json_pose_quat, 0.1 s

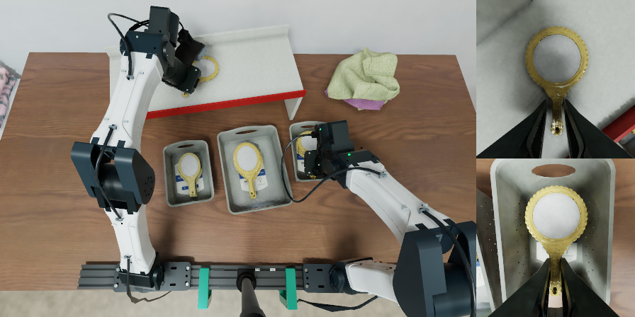R 320 -203 55, 36 0 -93, 1 -100 0, 17. L 506 162 175, 35 -21 -91, -47 -88 2, 27. Camera 65 34 792, 34 -1 -94, 1 -100 1
{"right": {"position": [0.320, -0.203, 0.055], "rotation": [0.001, 0.983, 0.006, 0.183], "gripper": 0.017}, "left": {"position": [0.506, 0.162, 0.175], "rotation": [0.061, 0.950, -0.233, 0.198], "gripper": 0.027}}

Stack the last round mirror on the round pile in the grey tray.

{"right": {"position": [0.316, -0.205, 0.046], "rotation": [0.003, 0.986, 0.007, 0.165], "gripper": 0.015}, "left": {"position": [0.505, 0.161, 0.172], "rotation": [0.063, 0.951, -0.233, 0.192], "gripper": 0.000}}
